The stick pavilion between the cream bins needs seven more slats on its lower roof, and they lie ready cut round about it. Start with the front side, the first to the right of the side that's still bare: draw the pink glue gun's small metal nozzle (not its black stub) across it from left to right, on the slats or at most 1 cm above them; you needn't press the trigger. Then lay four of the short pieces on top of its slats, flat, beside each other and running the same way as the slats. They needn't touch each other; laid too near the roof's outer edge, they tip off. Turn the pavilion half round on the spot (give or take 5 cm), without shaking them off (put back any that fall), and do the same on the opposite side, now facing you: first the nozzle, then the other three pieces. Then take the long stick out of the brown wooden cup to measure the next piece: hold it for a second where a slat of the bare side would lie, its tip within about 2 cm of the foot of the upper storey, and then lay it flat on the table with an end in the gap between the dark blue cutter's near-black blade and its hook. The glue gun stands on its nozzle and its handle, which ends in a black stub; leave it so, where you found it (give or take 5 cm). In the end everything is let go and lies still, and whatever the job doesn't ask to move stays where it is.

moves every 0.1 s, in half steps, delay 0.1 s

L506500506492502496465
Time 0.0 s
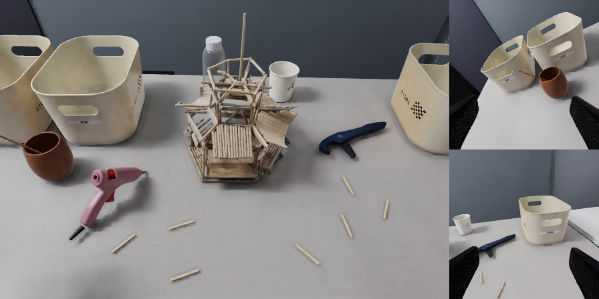C546 R585567299524509597597507475100 L414570303482521596586551505100

L510500511485504495465
L521500522473508490480
L530500532466512487500
L539504539460514484500
L544508542459514485500
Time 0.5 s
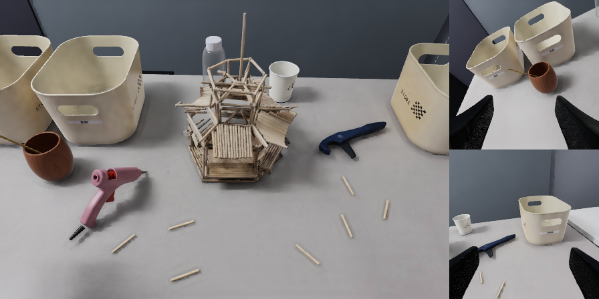C546 R585567299524509597597507475100 L417571306487534593587548495066

L550514544459514485500
L554518545457514486500
L561524546457514486500
L565528545455516486500
L569534544457514486500
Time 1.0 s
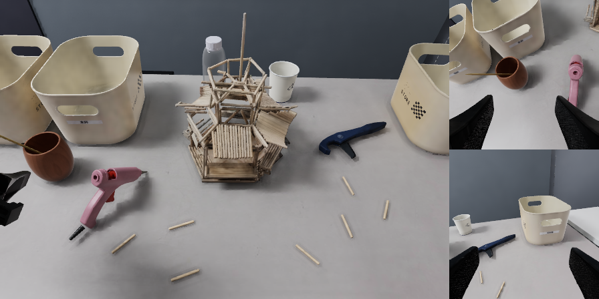C546 R585567299524509597597507475100 L428575316501564577590533471066

L570536541459514487500
L553528530471510491500
L547526524474508492500
L543526519476508493500
L543524519478508493500
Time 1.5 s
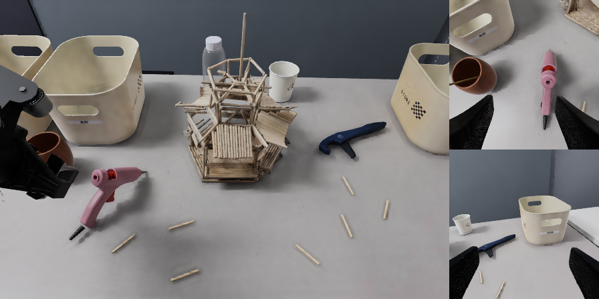C546 R585567299524509597597507475100 L439582323511581558588519457066

L538520516483506493500
L529514511487504494500
L524512508488504496500
L522510507490504497500
L520510508490504497500
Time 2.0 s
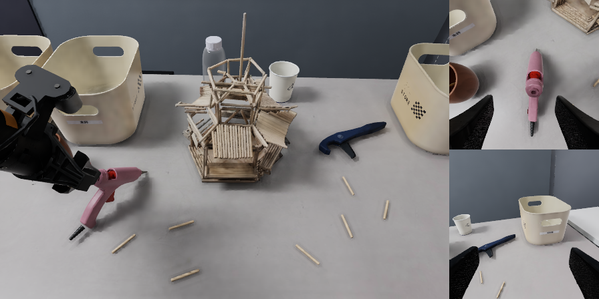C546 R585567299524509597597507475100 L445586325516586549587511452066

L519510506492502496500
L519510506492502496500
L519510506492502496500
L517506507492502496500
L512502504
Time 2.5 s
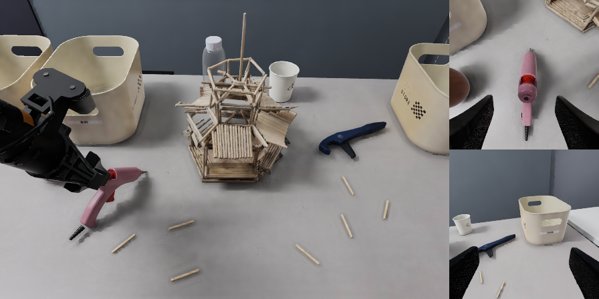C546 R585567299524509597597507475100 L448589326517588544586508450066

L509500501
L506498500
L504498501
L505498502
L505500502
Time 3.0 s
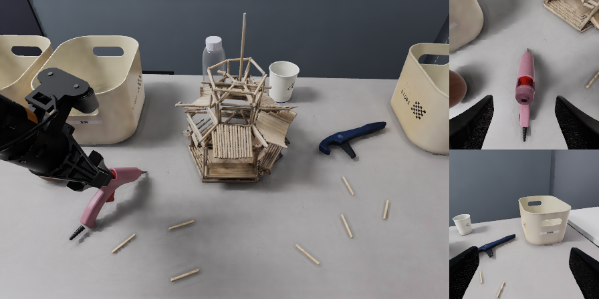C546 R585567299524509597597507475100 L448589326518589542586507449066

hold
hold
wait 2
L506524511500502500500
L511544519
L509540518
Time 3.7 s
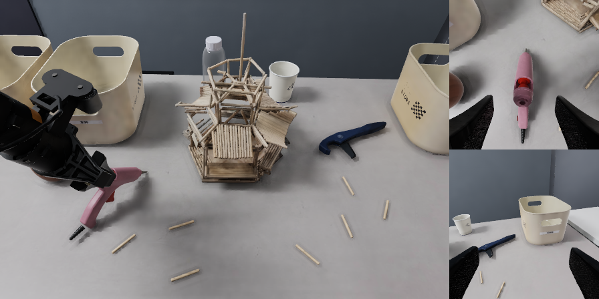C546 R585567299524509597597507475100 L449590327519589541586506449066

L509540518503502501500
L508538516
L508538516
L504530511
L503526509
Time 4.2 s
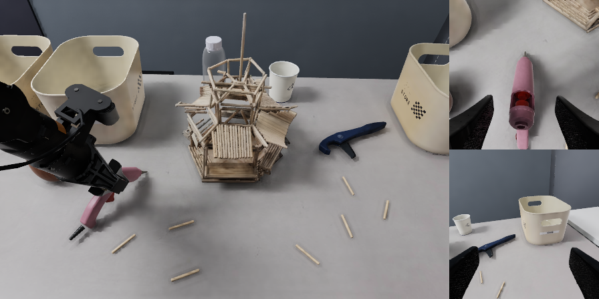C546 R585567299524509597597507475100 L452599331519589541585506448066

L503522508
L503520508
L503520508
L500520506
L500520506
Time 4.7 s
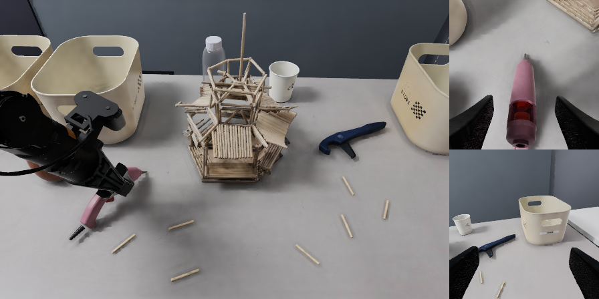C546 R585567299524509597597507475100 L452602333519589541585506448066

L499516504
L499512503502500499460
L498508501502500499460
L497506499502500499460
L496504499502500499469
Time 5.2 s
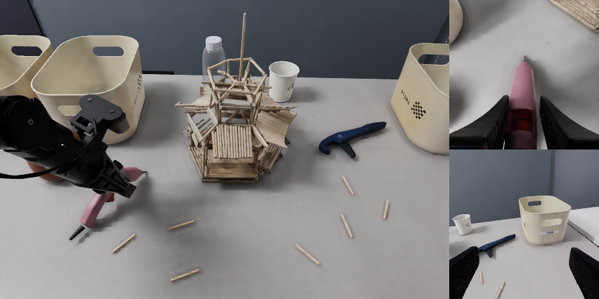C546 R585567299524509597597507475100 L453604334520589541585506447028

L495504498501500502477
L495504498501498502477
L495504498500498500477
L495504498
L495504498
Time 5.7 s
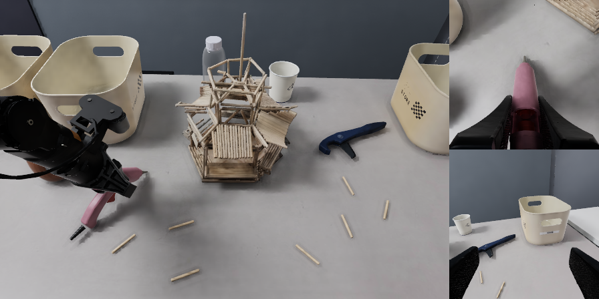C546 R585567299524509597597507475100 L453604334520589541585506447025

L497504497
L497504497
L497504499
L497504499
L497502499
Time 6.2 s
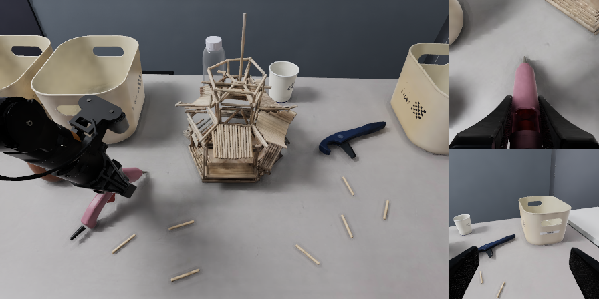C546 R585567299524509597597507475100 L453604334520589542585505447025

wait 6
L499482498
L499460498
L505436496
L513412500
L535382502509500495490
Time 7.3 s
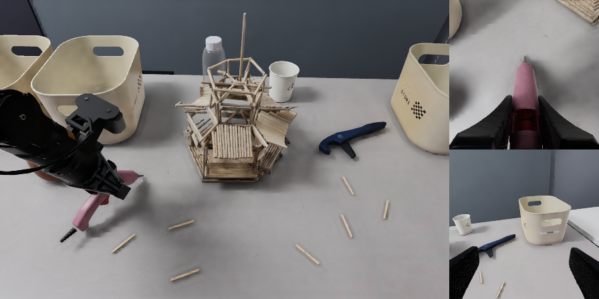C546 R585567299524509597597507475100 L452602331518591538584505446025

L554364496513502493490
L574362493512502492490
L585366493510502492490
L597376498510500492490
L606384500508500493490
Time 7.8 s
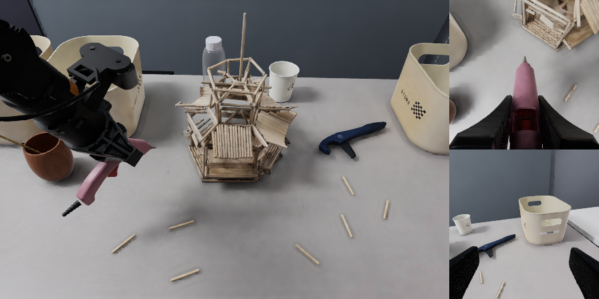C546 R585567299524509597597507475100 L463580330521589540582507443025

L601412496506500494490
L587442493504500492490
L570460488502500493490
L560466489502500493490
L545466495504500492490
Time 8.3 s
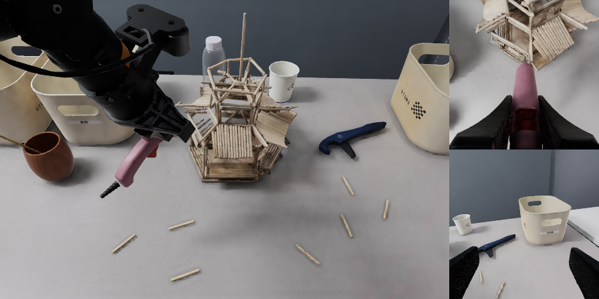C546 R585567299524509597597507475100 L479571329522589540580507441025

L532478501504498492490
L524486507504498494490
L520490508504496494490
L520488510504498494490
L520488510506498492490
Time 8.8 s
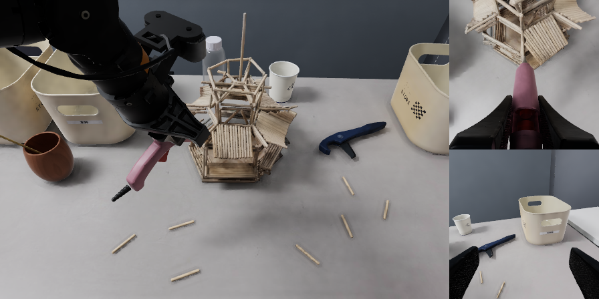C546 R585567299524509597597507475100 L482573328521590538580507440025

L521488512506498492490
L521488512506498492490
L520486510506498494490
L517480507506498492490
L517476507506498492490
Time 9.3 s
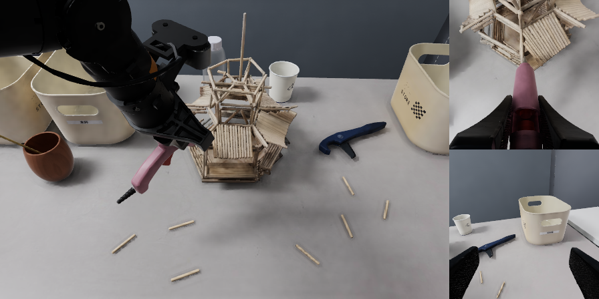C546 R585567299524509597597507475100 L483575329520591537580507440025

L517474505507498491490
L517474505507498491490
L517474505507498491490
L515476505506498492490
L512478504506498494490
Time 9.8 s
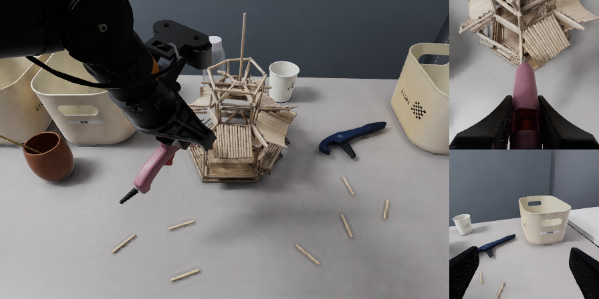C546 R585567299524509597597507475100 L484575330521591537580506441025

L508482504505498496490
L503488501
L500494500
hold
hold
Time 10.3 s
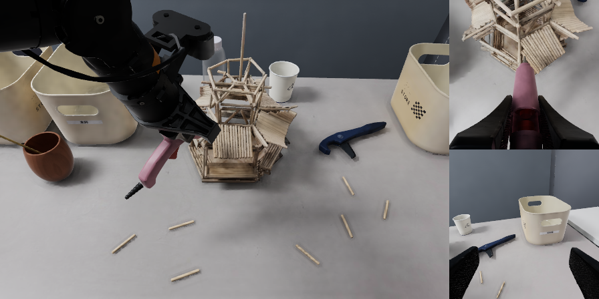C546 R585567299524509597597507475100 L485573330522589540581506441025

hold
L500510500
L499518498
L501526497
L501534496
L505530496
L509526497
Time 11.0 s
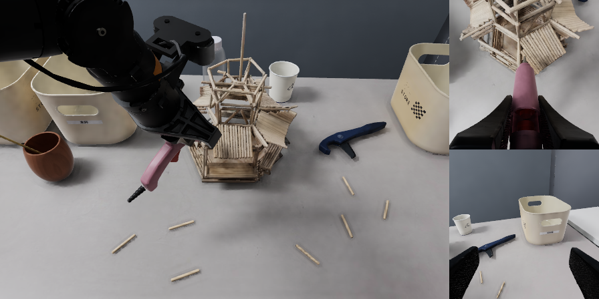C546 R585567299524509597597507475100 L486574330523589541581506442025

L516522498
L518522498
L523518498
L530512500
L534508501
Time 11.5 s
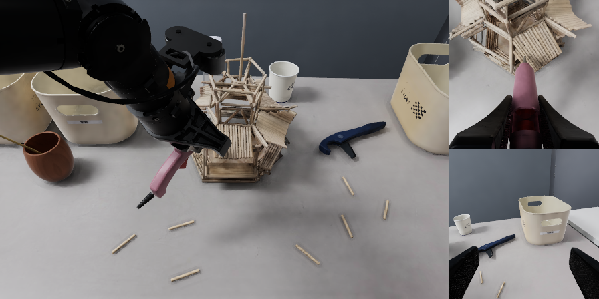C546 R585567299524509597597507475100 L488577330522589540581506442025

L534508501
L532508499
L529510498
L527512499495500504490
L525512498495500504490
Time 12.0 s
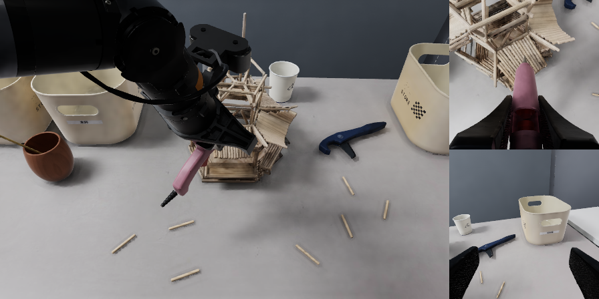C546 R585567299524509597597507475100 L497576330524588541581505441025

L514512497495500504490
L511510496495500504490
L511510496495500504490
L513510495495498504490
L509512495
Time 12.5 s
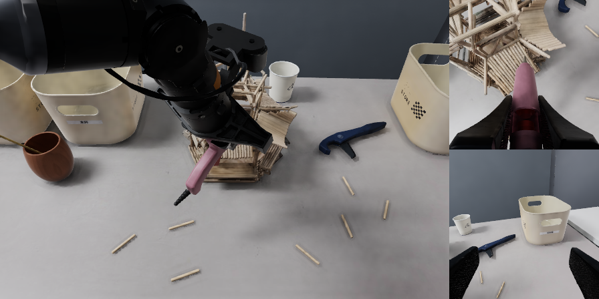C546 R585567299524509597597507475100 L501576330524588540580505441025

L509508497
L509504497
L506504498
L501508497
L497512497498500505490
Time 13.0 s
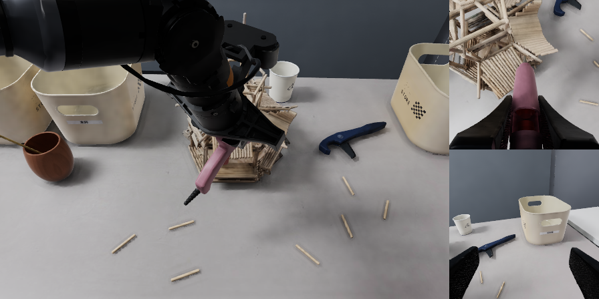C546 R585567299524509597597507475100 L504575330524588540581504441025

L495512498498500505490
L495512498498500505490
L495514498498500505490
L495512498
L497508497
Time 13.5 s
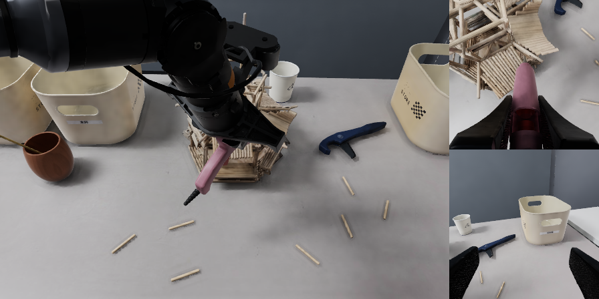C546 R585567299524509597597507475100 L504576330523589540581505441025

L497504497
L497504499
L497504499
hold
hold
hold
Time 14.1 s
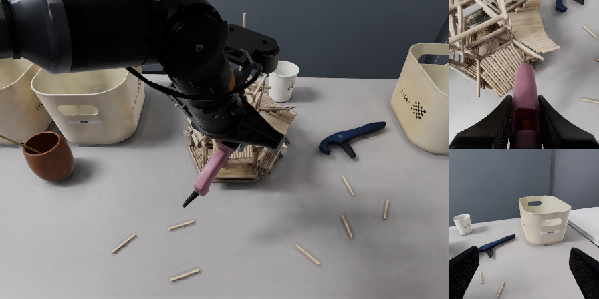C546 R585567299524509597597507475100 L504576330522589539581506441025

hold
hold
R496500506492498501460 L495478498
R493500511484494502460 L487456494
R490498519478492504460 L464448483
R487494524475490502461 L444444475502498495490
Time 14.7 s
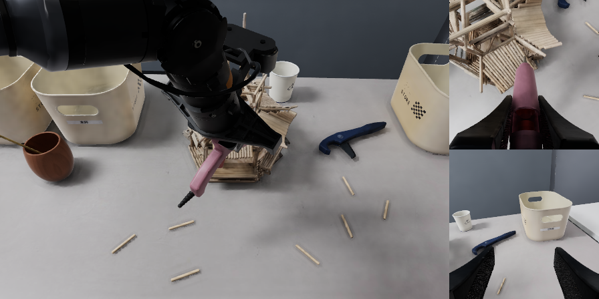C546 R584568300523515596597507476059 L502575329521590539581507442025

R487494524475490502474 L434452468502498495490
R488494521479492501491 L421472481503498497490
R491496518485492499500 L416484496505498496490
R493498515487494498500 L413490507505496496490
R495496510490496497500 L442490510506498494490
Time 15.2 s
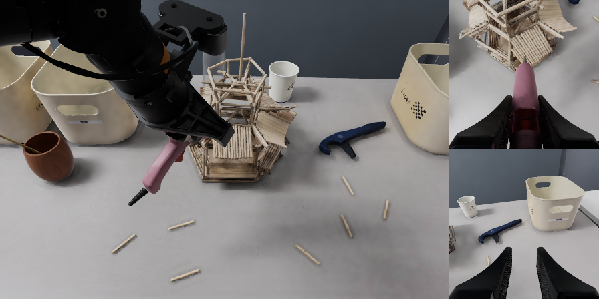C546 R582568304518529594598507480027 L486568325520589541582508443025

R494496513489494498500 L448500508504498494490
R491498518487494498500 L443514507504498494490
R491500522485492499500 L432524505
R493498517489494498500 L451514507
R491500522484492497500 L461522510503500497490
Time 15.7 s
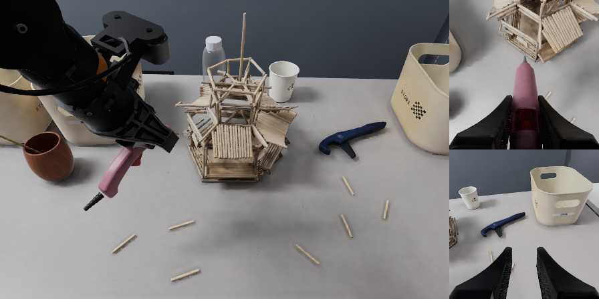C546 R581568307514537592598506482027 L472572326519588542584508446025

R487504530478490497500 L460534512503498497490
R486508537474488499500 L450548516
R489504529480490498500 L462536513501498497490
R487510530480490497500 L469538520
R483514536476488498500 L470544528
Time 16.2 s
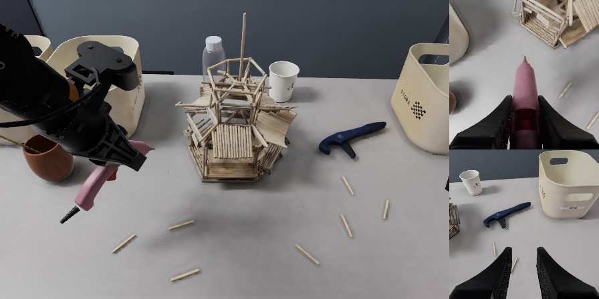C546 R579570312510550586599504487027 L462581327517589541584509446025

R481518541474488499500 L465558534501498496490
R486512533480490498500 L476546528
R483520536478490497500 L480550526
R477530544471486497500 L478558527
R477532544472488499500 L477558525
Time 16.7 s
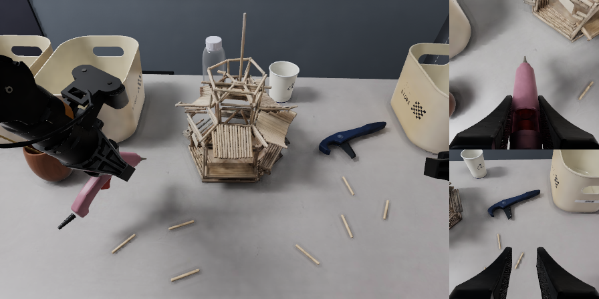C546 R576574318504563577600502493027 L455592331518590540584507447025

R474540547470486498500 L485554518
R469550549467484497500 L493548515
R472544542473486497500 L498536513
R471550538473486497500 L498526511
R469558539471486496500 L500518511
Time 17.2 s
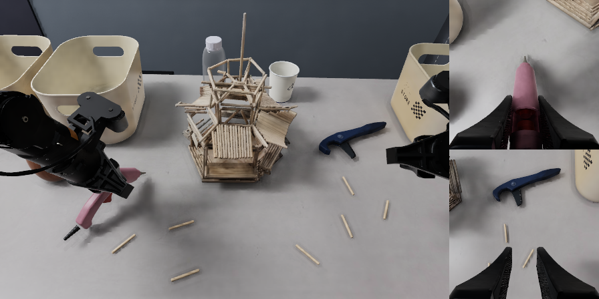C546 R571584327498579561600501501027 L453603332519590540584506446025

R471556538471486496500 L499514509
R473558531473486497500 L499508509
R475556526475486496500 L498506505
R476552521480488497500 L497506503
R477544519482490498500 L496506501
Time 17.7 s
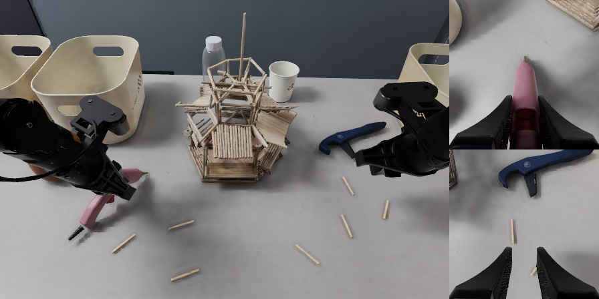C546 R566596333496589545600500510027 L453604333520589541584507446025

R482532515487492498500 L496506501
R485528512489494498500 L496506501497498499537
R488524508491494499500 L498504501497498499537
R488522508491494499500 L498504501498498501529
R489520506491494499500 L500500500500500500509
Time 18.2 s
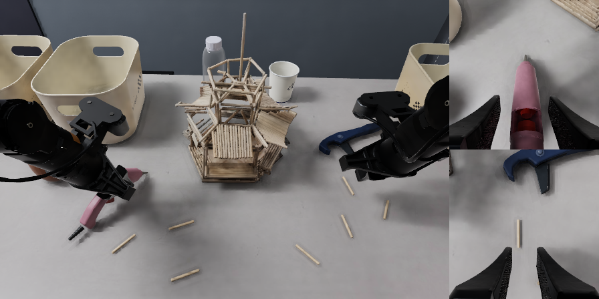C546 R563602335495593537599500513027 L453605333520589541584506447055

R487518507493496498500
R489518506493496498500
R489518506493496498500
R493514505496496499500
R495508504
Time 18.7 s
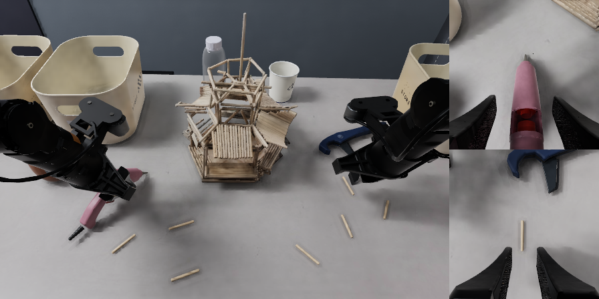C546 R562606336495594533599500515027 L453605333520589541584506447060

R497504503
R497502503
R495502504
R497502503
R497502503
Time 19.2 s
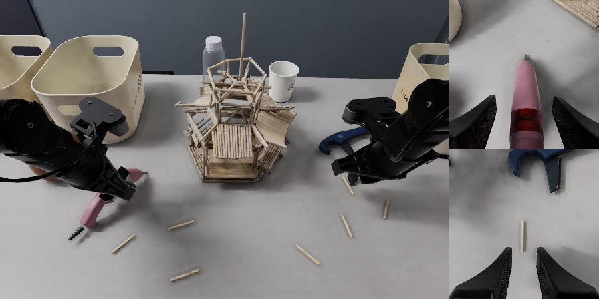C546 R562606336495594532599500516027 L453605333520589541584506447060

hold
hold
hold
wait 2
R498520507 L495478491
R496540512 L491456480
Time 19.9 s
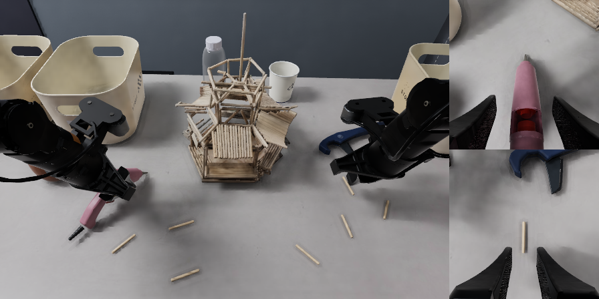C546 R561607336495595532599500517027 L453605333520589541584506447060

R495550517 L485436469
R497548520 L482428462
R497532516 L486446471
R498520513 L487444469498500501500
R500514511 L487438462500502500500
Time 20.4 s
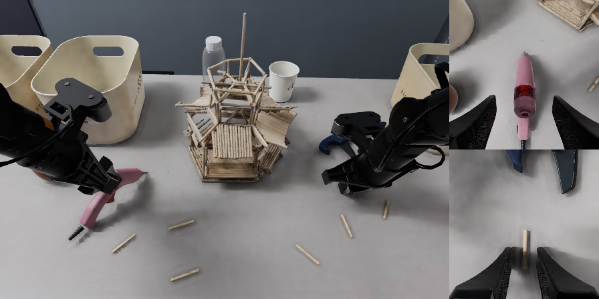C546 R561616338495595530599500517027 L451593328520589542584507446060

R499512509 L488442466
R499512504 L495476451494506502500
R500510500 L501508436489510504500
R501512497 L502524429487510505500
R501512497497500499473 L515542429485512505466
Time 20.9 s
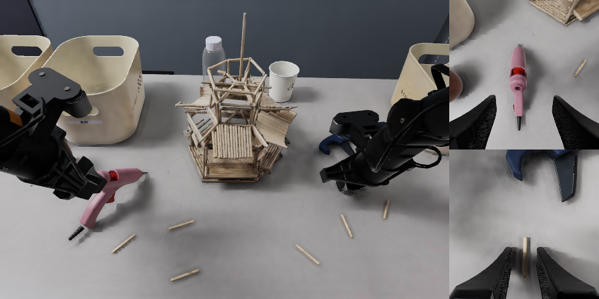C546 R560616340494594533599500517027 L449586319521589540582506443060

R501510497497500499473 L528552435483514506466
R502510493496502499488 L532556442485514505480
R503508490 L540556452484514503500
R503506490 L547560458484514503500
R503508490 L544554468486512503500
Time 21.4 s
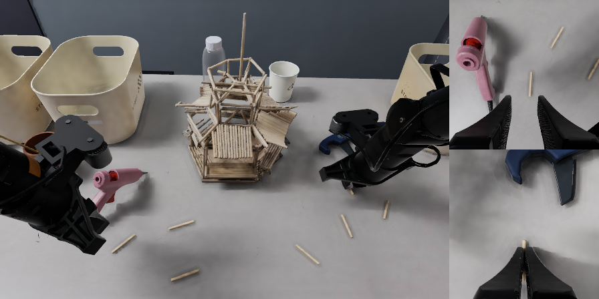C546 R560616341494594533599500517003 L455596307522593528575503433027

R503508490 L517554488491506503500
R503508490 L490554508494500502500
R502486482 L487540511
R501464478 L492522507
R484442478500500500498 L499508503
